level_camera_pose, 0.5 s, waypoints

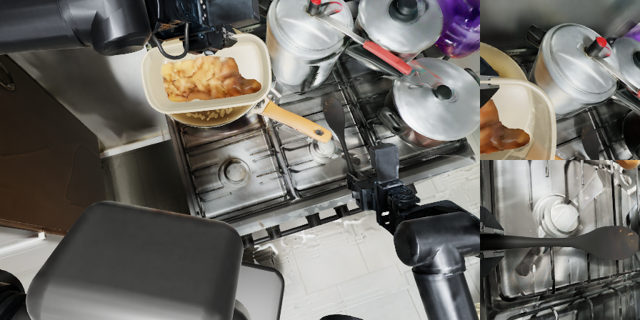R 295 815 203, -12 82 55, 98 0 21, 17. L -23 564 432, 45 80 40, 9 41 -91, 3. Camera 856, 0 96 30, 100 0 0
R574704301488582555598500521017 L494641358545580540509541409003

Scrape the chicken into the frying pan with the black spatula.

R573694301484584552597504525000 L494640364541576551510551415000
